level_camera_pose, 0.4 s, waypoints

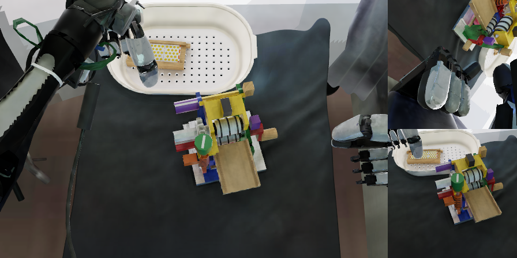R 214 654 241, -90 17 40, -19 -98 -1, 20, tips 15 97 80, 17 51 83, 20 76 14, 36 76 4, 53 77 -6. L -112 727 408, 69 70 -19, -33 53 78, 70, tips 41 -118 64, 38 -23 68, 22 -65 6, 36 -66 -10, 51 -64 -22. Camera 843, -2 93 37, 100 2 0
R554664310410517540481402499020t500500500i500500500m500500500r500500500l500500500 L472682352569570481467553578070t500500500i500500500m500500500r500500500l500500500

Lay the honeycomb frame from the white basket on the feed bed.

R554664310410518540480402500026t500499500i500501500 L480690367536592487489518598077
